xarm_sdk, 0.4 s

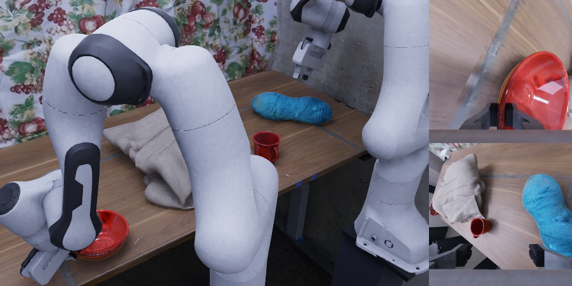R 515 -427 235, -2 43 -90, 33 -85 -42, 78. L 370 467 46, 16 -39 -91, 34 -84 42, 8. Camera -455 628 856, 69 -49 -54, -58 -82 0
right.set_servo_cartesian([515.2, -426.8, 234.7, -155.2, -7.1, 17.8])
right.set_gripper_position(850)
left.set_servo_cartesian([369.9, 466.6, 45.5, 154.9, 0.0, 22.4])
left.set_gripper_position(82)

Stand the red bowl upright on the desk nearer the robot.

right.set_servo_cartesian([557.6, -464.0, 210.2, -149.4, -9.4, 21.4])
left.set_servo_cartesian([367.1, 466.2, 42.4, 154.9, 0.1, 22.0])
left.set_gripper_position(479)
